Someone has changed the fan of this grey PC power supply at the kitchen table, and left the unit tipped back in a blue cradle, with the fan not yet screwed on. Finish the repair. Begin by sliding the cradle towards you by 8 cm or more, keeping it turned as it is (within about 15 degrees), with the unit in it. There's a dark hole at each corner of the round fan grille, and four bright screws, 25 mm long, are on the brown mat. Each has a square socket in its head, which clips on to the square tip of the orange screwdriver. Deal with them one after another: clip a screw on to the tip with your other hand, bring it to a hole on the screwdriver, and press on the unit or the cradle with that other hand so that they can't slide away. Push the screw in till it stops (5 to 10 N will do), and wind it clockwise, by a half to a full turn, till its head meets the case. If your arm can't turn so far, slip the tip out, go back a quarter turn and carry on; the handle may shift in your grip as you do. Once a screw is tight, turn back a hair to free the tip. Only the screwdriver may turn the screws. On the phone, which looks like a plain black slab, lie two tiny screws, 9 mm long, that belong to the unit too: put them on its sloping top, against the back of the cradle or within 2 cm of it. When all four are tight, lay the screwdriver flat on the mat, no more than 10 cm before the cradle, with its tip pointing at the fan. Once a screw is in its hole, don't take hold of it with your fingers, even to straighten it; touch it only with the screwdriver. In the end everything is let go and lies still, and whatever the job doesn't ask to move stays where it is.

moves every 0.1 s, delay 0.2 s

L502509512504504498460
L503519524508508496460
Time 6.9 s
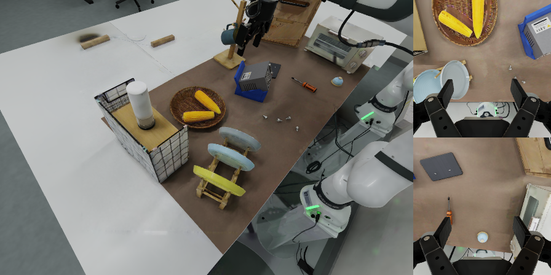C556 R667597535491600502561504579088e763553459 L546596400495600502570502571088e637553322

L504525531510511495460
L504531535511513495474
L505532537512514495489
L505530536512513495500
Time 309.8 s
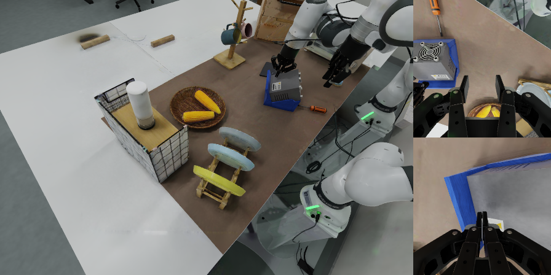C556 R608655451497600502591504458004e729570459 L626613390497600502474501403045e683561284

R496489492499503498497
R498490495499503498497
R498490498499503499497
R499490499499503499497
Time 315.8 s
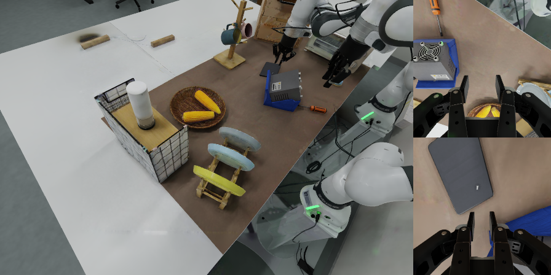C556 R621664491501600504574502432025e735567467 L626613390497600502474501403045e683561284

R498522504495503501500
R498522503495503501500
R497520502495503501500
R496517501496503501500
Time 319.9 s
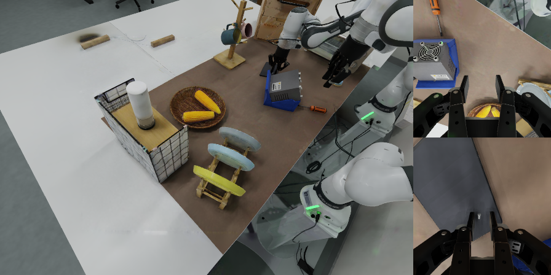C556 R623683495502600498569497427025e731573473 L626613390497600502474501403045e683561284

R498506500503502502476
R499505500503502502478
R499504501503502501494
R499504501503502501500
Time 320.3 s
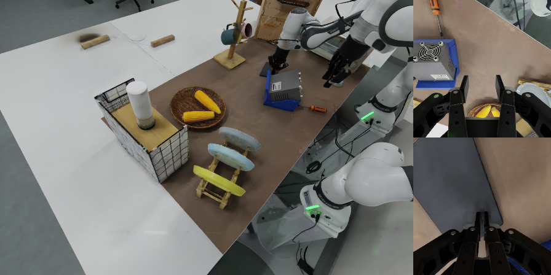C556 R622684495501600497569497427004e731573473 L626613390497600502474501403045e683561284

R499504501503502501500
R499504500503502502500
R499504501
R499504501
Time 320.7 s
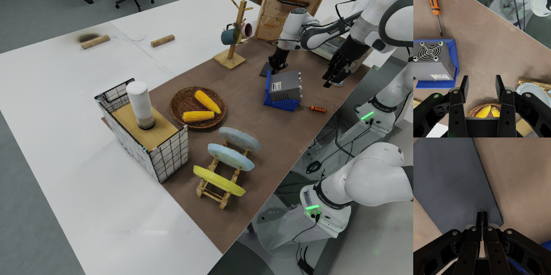C556 R622684495501600499568498426004e731573472 L626613390497600502474501403045e683561284

R499504501
R499504501
R499490500
R499476499
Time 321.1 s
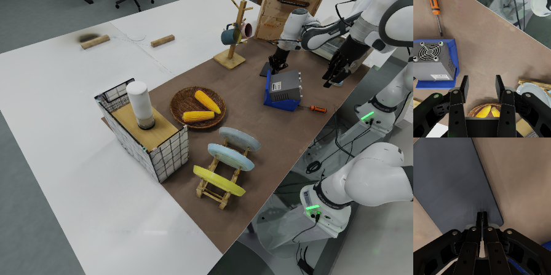C556 R622684495500600499567499426004e731572471 L626613390497600502474501403045e683561284

R496464489501499500497
R494454480501498500497
R492450464500497499497
R490450451500496499497
R488452444499495498497
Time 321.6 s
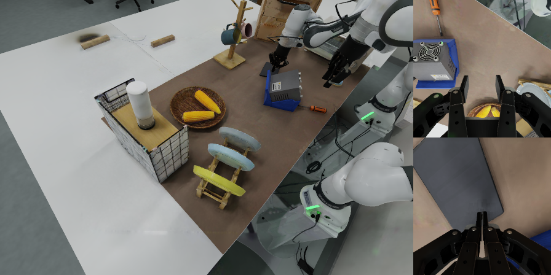C556 R619674490498600501569502428004e732570468 L626613390497600502474501403045e683561284

R488454441499495498497
R489460447498496498497
R490465454498497498497
R492470463498497498497
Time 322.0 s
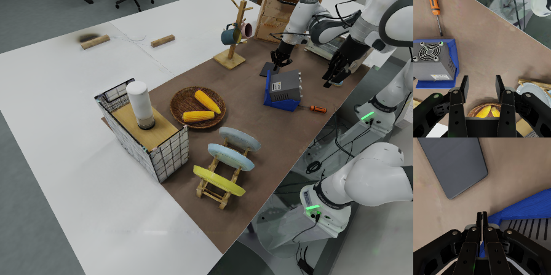C556 R614663475497600502573503432004e732568463 L626613390497600502474501403045e683561284

R496478475498498498497
R497482479498499498497
R498486481498499497497
R498488480498499497497
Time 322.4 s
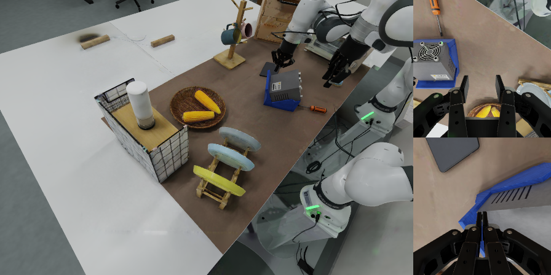C556 R611657465496600502575504434004e732568459 L626613390497600502474501403045e683561284

R497489481498499498497
R496491483
R497492486498500498497
R498493488498500497497
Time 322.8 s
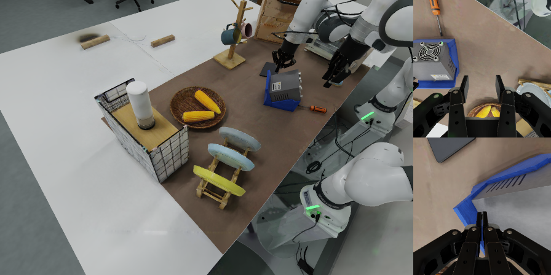C556 R609655460496600502577504436004e731568458 L626613390497600502474501403045e683561284

R498493489498500497497
R497493489498500497497
R497494490
R498495493
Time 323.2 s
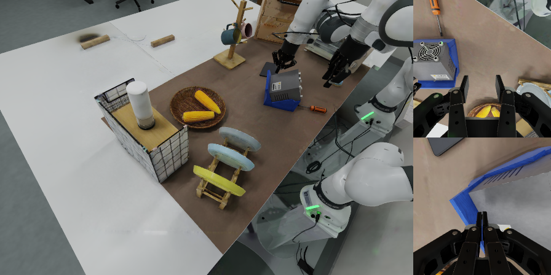C556 R609654457496600502577504436004e730568457 L626613390497600502474501403045e683561284

R499495495
R500496497
R500496498
R501496498
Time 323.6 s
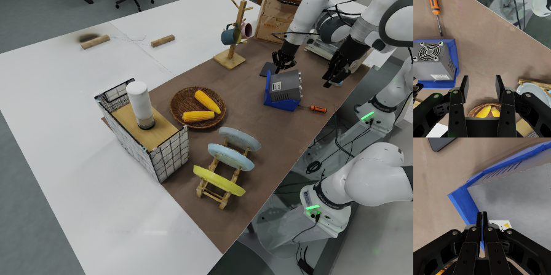C556 R608653456497600502577504436004e730569457 L626613390497600502474501403045e683561284

R501496498
R500496498
R499497499
hold
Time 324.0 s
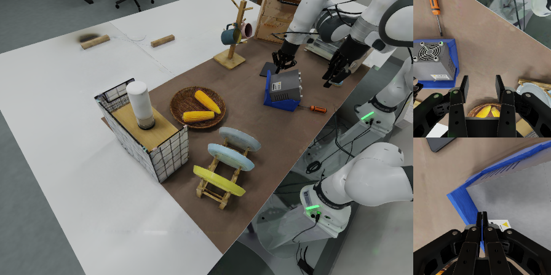C556 R608652455498600501577502436004e729569457 L626613390497600502474501403045e683561284

hold
hold
hold
hold
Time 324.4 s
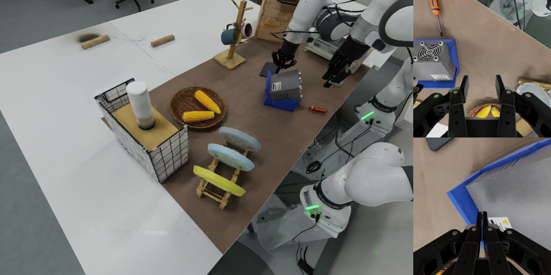C556 R608652455499600500577501436004e729570457 L626613390497600502474501403045e683561284

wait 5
R501506501
R501512501
R501518501
R500523501
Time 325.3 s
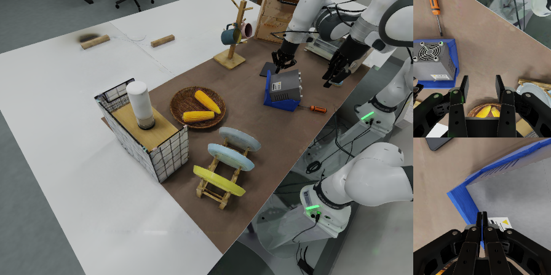C556 R608653455500600500577500436004e728570457 L626613390497600502474501403045e683561284

R498521501
R498519502
R498512503
R498507504502500502497
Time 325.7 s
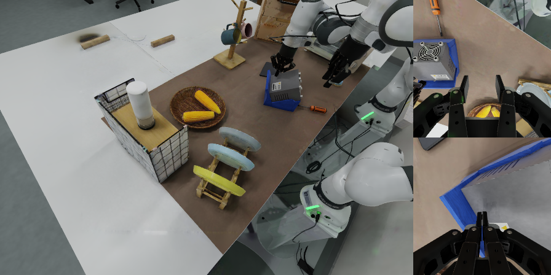C556 R609658454501600499577499436004e728571458 L626613390497600502474501403045e683561284

R498504504502500502497
R498503504502500503497
R498503504502500503516
R498503504502500502516
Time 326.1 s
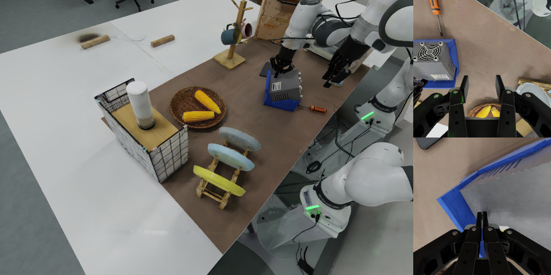C556 R609659454500600499577499436004e727571458 L626613390497600502474501403045e683561284

R500502504502501501516
R501501503
hold
hold
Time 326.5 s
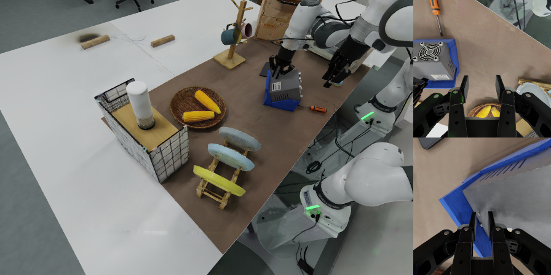C556 R608660455499600500577501436020e727571458 L626613390497600502474501403045e683561284

R502498499
R501497499
R501498499
hold
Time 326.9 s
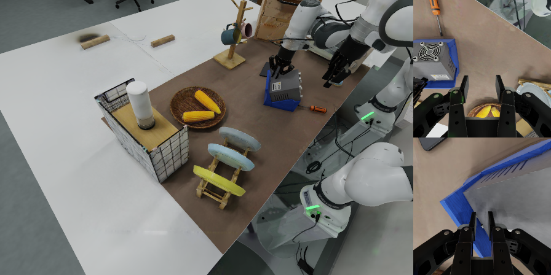C556 R608660456499600500577501436020e728571458 L626613390497600502474501403045e683561284

hold
R502485501
R503469502
R510456508499500500540
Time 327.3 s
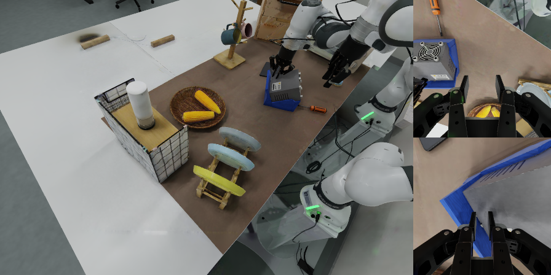C556 R608659456498600501577502436020e729570457 L626613390497600502474501403045e683561284

R517448513499499499540
R527447520498499499540
R535449526497498498540
R541452531496498498540
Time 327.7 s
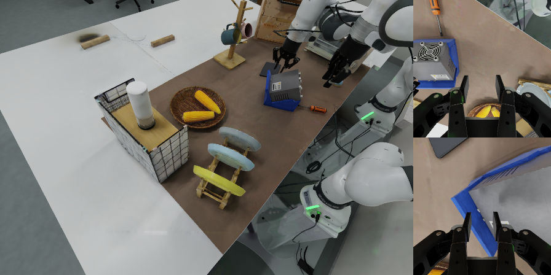C556 R612644460497600504575505434053e735565456 L626613390497600502474501403045e683561284

R546455533496497498529
R548457532496497498517
R548457531496496498500
R548457529496496498500
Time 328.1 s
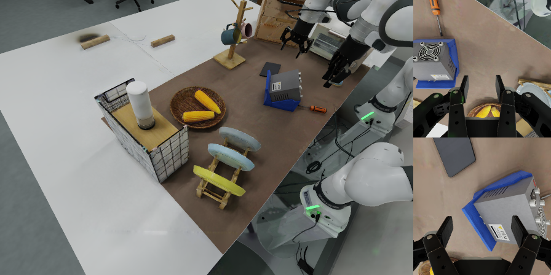C556 R623630472497600504575505434088e745559455 L626613390497600502474501403045e683561284

R547458529496496499500
R534472518496496499500
R522485507496496499500
R511498497496496498500
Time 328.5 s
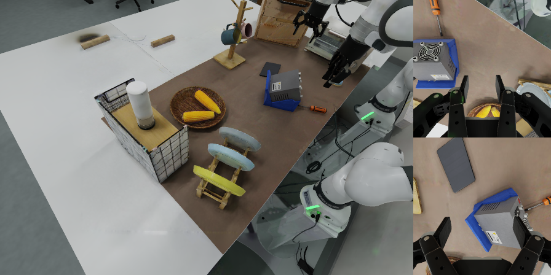C556 R634618481497600504574505433088e752555453 L626613390497600502474501403045e683561284

R505504493496496498500
R502505493496496498500
R501503494496496499500
R500501495497497499500
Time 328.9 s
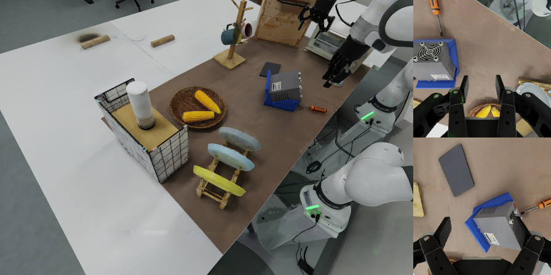C556 R637617482498600504575504434088e755554452 L626613390497600502474501403045e683561284

R499500497497498499500
hold
R498499500
R497499501
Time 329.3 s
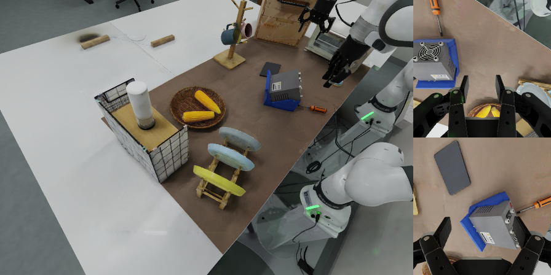C556 R637618480499600501577502436088e755554452 L626613390497600502474501403045e683561284

R496499501
R496499500
R497499500
hold
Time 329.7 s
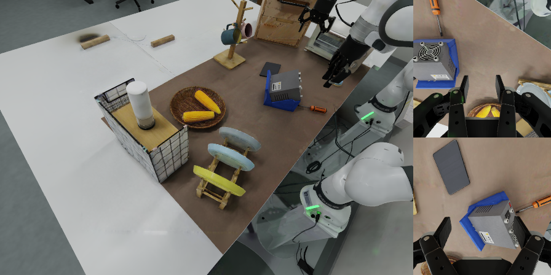C556 R637617480499600500577501436088e755554453 L626613390497600502474501403045e683561284

hold
hold
hold
hold
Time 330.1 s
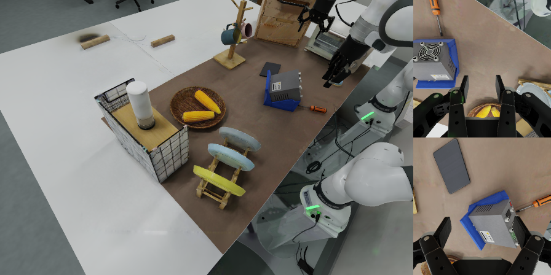C556 R636617480499600500577501436088e755554453 L626613390497600502474501403045e683561284

hold
hold
hold
hold
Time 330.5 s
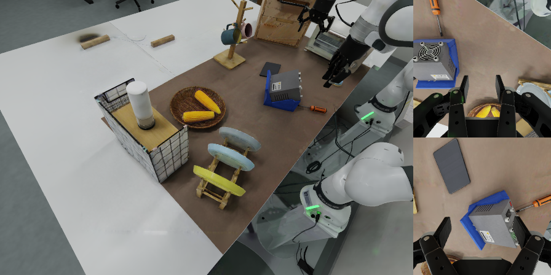C556 R636617480499600500577501436088e754554453 L626613390497600502474501403045e683561284

hold
hold
hold
hold
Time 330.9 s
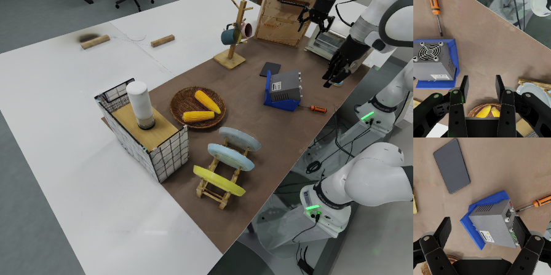C556 R636617480499600500577501436088e754554453 L626613390497600502474501403045e683561284

hold
hold
hold
hold
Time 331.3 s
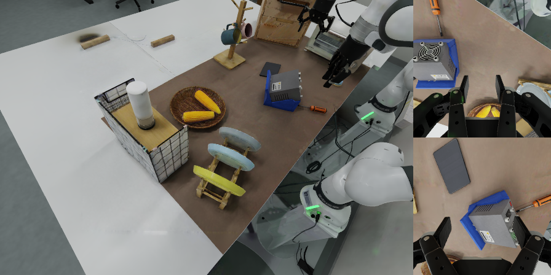C556 R636617480499600500577501436088e754554453 L626613390497600502474501403045e683561284

done
